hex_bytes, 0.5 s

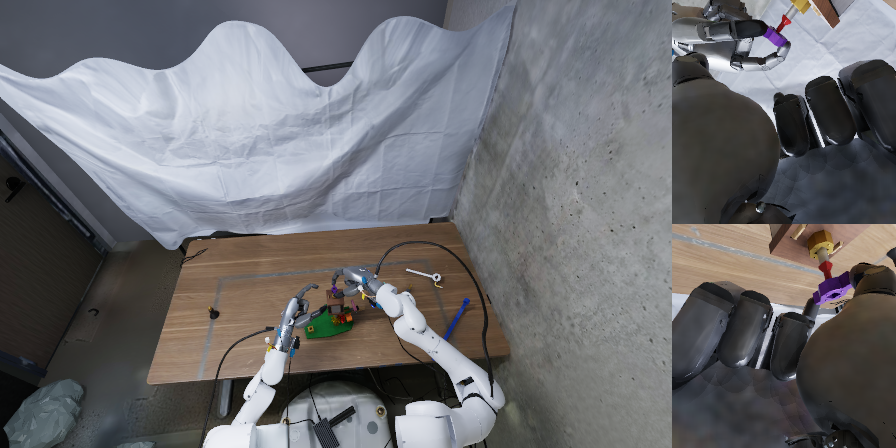R -33 1028 588, -50 87 -6, 8 -3 -100, 36, tips -71 -143 220, -71 -190 222, -31 -144 124, -10 -148 121, 4 -149 111. L -88 1005 534, 92 5 38, -38 1 93, 74, tips -62 120 229, -62 208 230, -23 143 133, -4 147 129, 11 154 118. Camera 1311, -2 75 67, 100 3 0

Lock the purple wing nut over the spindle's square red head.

841803876800800800FFF80080080080080080080080080080080080080080080080080080080080080030E800800800800800800800800800800800800800800800
